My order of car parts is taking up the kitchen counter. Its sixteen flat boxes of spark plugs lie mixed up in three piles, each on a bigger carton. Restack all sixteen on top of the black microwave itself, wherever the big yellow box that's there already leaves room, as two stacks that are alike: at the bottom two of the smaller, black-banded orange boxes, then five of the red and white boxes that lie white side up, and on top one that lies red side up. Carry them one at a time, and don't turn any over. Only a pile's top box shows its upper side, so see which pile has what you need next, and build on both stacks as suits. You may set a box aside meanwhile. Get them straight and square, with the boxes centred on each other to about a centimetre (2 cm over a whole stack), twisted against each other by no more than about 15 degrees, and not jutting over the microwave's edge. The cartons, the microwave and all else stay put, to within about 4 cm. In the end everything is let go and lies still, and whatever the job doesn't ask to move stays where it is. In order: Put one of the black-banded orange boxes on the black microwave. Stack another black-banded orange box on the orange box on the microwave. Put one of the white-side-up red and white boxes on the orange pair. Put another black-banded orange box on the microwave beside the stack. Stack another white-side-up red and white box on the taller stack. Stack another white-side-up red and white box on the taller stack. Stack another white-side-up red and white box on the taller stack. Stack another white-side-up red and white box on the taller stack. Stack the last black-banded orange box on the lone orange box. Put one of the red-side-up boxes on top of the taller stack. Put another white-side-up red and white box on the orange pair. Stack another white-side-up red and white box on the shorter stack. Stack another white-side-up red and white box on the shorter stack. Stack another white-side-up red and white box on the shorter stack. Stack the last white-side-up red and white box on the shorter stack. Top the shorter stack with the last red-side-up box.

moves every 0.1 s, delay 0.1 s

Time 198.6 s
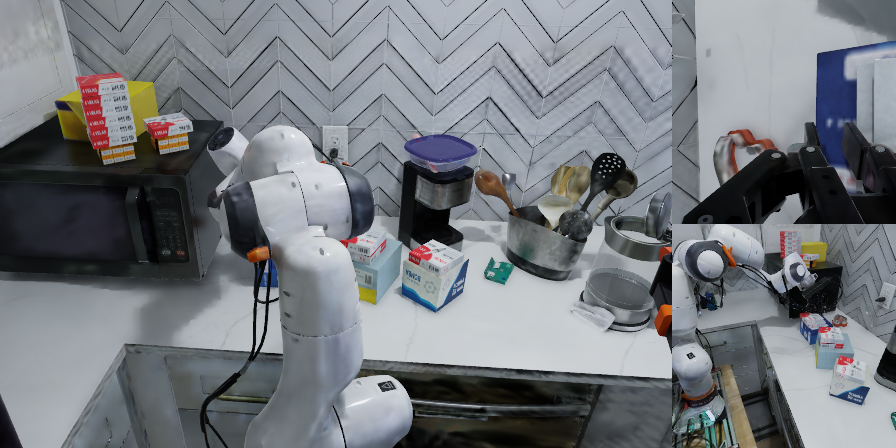C531 R467672546534583545492550414024e486587409

R500482483505501500505
R500468486510501499505
R497462464518500499519
R495463440525500499514
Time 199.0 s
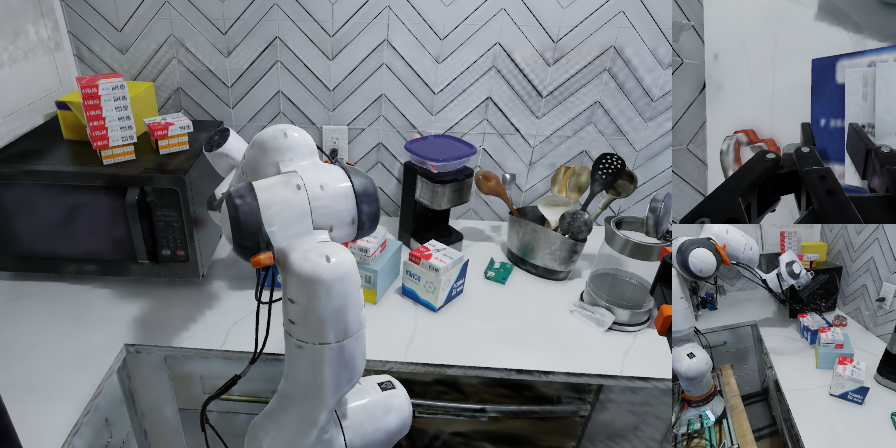C531 R467667543535579550492556417030e488585402

R494475418528500499524
R494485404529499499515
R497504412529499499514
R501518425529499499508
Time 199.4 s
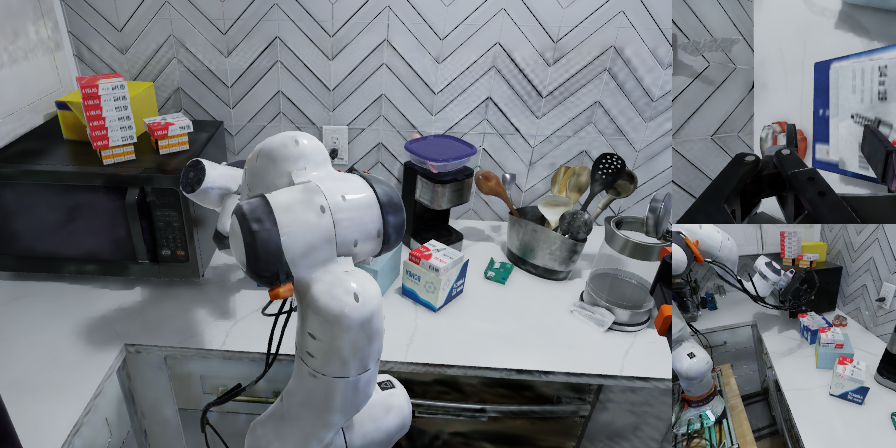C531 R463659526537560571495577437053e494580385

R506531447527500499500
R510537465525502498500
R512534487521502498500
R511530504518502499500
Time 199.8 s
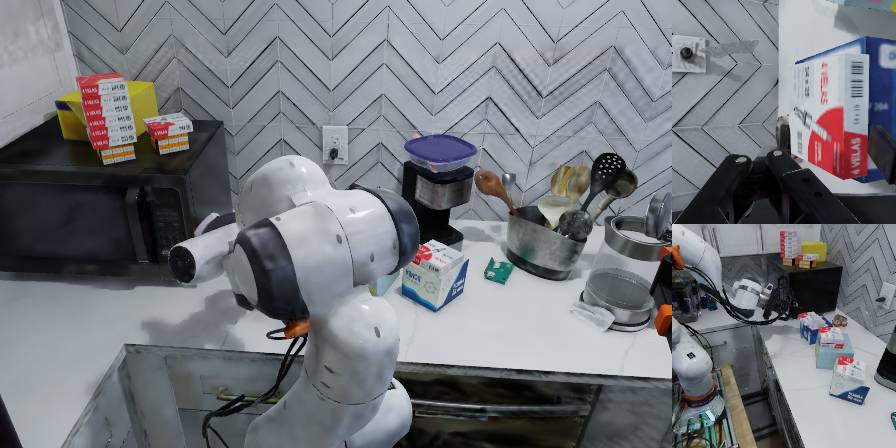C531 R462668510536538585497592460058e496580374

R510519519514502499500
R509510528511502499500
R506502529507502499492
R504496528504502499492
